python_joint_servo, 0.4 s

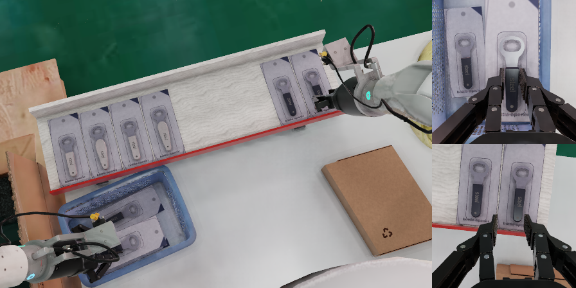R joints -70 49 87 77 -104 -65 120, 553 -263 172, 38 6 -92, 11 -99 -1, 34. L joints 88 -34 -98 -63 71 69 -7, 369 260 92, 5 -41 -91, -99 -14 1, 20. Camera 226 73 1201, 27 -7 -96, -27 -96 0
right.servo_j([-1.225, 0.859, 1.521, 1.342, -1.817, -1.136, 2.101])
right.gripper.move(0.034)
left.servo_j([1.539, -0.598, -1.702, -1.101, 1.247, 1.209, -0.114])
left.gripper.move(0.020)

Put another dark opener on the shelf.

right.servo_j([-1.232, 0.821, 1.524, 1.345, -1.813, -1.121, 2.080])
left.servo_j([1.429, -0.568, -1.706, -1.227, 1.272, 1.258, -0.311])
left.gripper.move(0.000)
